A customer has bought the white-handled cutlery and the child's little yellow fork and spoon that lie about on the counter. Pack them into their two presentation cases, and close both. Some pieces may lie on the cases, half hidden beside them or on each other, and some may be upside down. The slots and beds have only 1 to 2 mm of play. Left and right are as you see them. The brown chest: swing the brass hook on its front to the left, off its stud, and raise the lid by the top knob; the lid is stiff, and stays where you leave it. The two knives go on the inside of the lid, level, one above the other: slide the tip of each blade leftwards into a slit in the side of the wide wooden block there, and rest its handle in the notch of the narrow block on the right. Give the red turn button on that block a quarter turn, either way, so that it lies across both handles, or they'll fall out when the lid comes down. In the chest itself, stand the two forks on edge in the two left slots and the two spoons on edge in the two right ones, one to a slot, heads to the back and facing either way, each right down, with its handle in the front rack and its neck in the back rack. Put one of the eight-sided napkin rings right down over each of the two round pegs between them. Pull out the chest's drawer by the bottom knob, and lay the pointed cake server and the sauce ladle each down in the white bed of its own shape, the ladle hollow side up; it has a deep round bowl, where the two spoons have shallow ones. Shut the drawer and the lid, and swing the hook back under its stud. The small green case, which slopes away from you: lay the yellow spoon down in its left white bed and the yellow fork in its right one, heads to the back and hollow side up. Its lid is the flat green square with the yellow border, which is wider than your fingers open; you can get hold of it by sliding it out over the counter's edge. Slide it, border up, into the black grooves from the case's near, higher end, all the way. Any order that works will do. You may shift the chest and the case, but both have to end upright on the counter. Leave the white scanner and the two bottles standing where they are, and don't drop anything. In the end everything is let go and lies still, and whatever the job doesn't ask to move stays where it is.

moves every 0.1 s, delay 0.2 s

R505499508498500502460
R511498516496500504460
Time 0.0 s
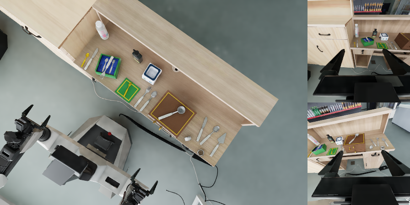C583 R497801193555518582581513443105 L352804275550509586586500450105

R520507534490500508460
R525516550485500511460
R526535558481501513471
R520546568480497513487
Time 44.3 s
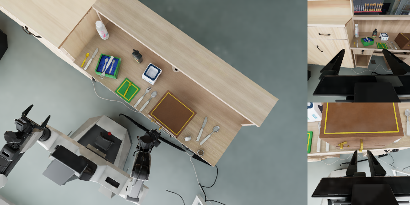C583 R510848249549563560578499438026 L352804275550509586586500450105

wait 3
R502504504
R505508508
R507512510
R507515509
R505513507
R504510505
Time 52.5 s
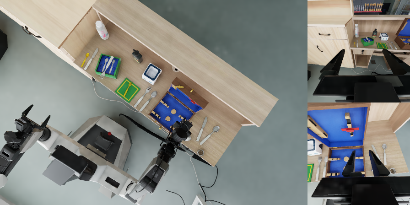C583 R556825261553559561575501434036 L352804275550509586586500450105

R550554460487505511500
R549556459488505512500
R545553461489505511500
R543551463489505510500
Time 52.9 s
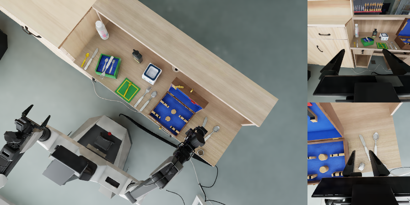C583 R574843248545575547572500431036 L352804275550509586586500450105

R531545473492503508500
R522541481495503506500
R510532489497501504500
R504524495
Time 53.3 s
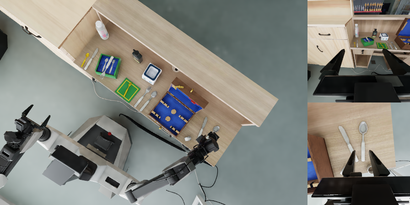C583 R588859238540584536569498427036 L352804275550509586586500450105

R501514498
R501506500
R501502500
hold
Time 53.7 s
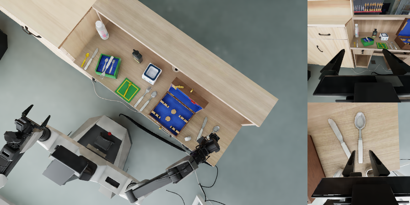C583 R588864237538585535569499428036 L352804275550509586586500450105

hold
hold
hold
hold
hold
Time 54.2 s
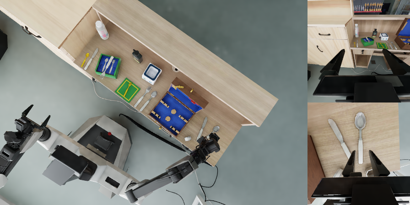C583 R588865237538585535569499428036 L352804275550509586586500450105

hold
R499508502500500501500 L504490502498502496460
R498517504 L509480503496504492460
R497524503 L520464509490507487460
R496526501 L528453516485508483461
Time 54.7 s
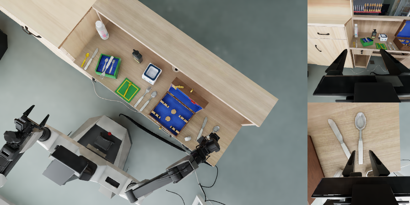C583 R589866237539585536569499428036 L353801275552509585585494448071

R497520502 L536450523483508482474
R498516501 L541452527483508482490
R499508501 L546459533482506483500
R500503501 L567461525481516479500
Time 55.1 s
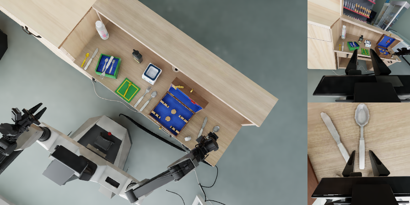C583 R588874238537586536570500428036 L363783285560511579576461448033

R499501501499501500464 L568472530481512484500
R499501501499501500464 L564484530480510487500
R499501501499500500479 L567492528480510487500
R499501500499500500485 L568498527481509488500
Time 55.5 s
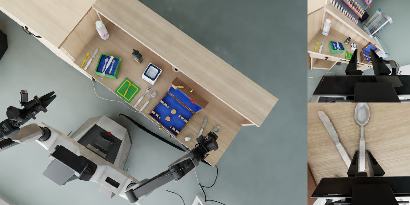C583 R589874238538586535569499428016 L389770295577511563550428451033

R499501500500500500486 L569508522481509489500
R499501500500500501486 L570512518481509490500
L569521513482509491500
L568525510482508491500
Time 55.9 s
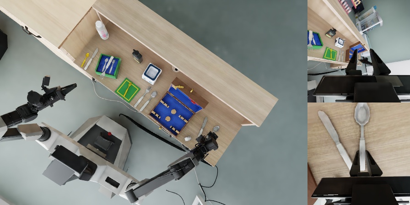C583 R589874238538586535569499428015 L415771305585511551530410470033

R499490500 L567532506481508492500
R499478500 L566535503481509493500
R481466505504500506490 L562541498481509494500
R466455511510499510490 L559545494482508494500
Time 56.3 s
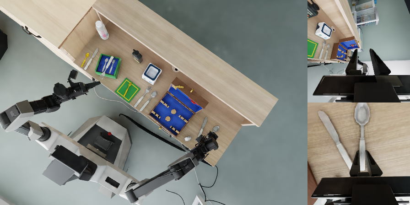C583 R588874238536587533569499428015 L441781308592511538514401493033

R453447517513498513490 L556550487482508495500
R448445519514499514490 L552554483482508496500
R445446519514498515490 L547556480483508497500
R444447518514498515490 L544557478483507497500
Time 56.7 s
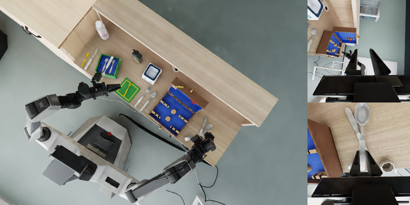C583 R570859242517587546566525429015 L463799305596511525506402519033

R444449519513498516490 L537555475484507498500
R442451521513498516490 L531553473486507498500
R441457527512497518490 L523544478488506498500
R439462530510495521490 L517538481490505499500
